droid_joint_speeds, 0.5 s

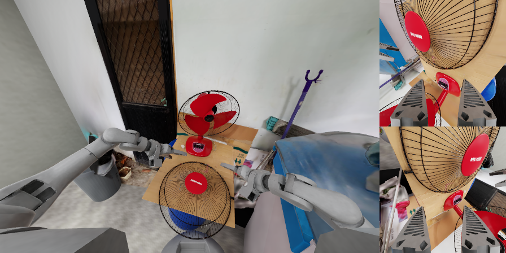R joints -104 -33 17 -137 -83 37 39, 340 -217 145, 75 27 -61, 19 79 58, 118. L joints 47 53 23 -104 76 -58 -20, 440 105 167, 45 -58 -68, 30 81 -50, 119. Base. Camera -109 24 676, 89 0 -46, 0 -100 0

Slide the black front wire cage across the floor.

[0.03, 0.05, -0.04, 0.07, 0.00, -0.04, -0.06, 0.01, -0.13, -0.08, 0.10, 0.19, 0.13, -0.06, 0.18, 0.01, 0.000, 0.000, 0.000]
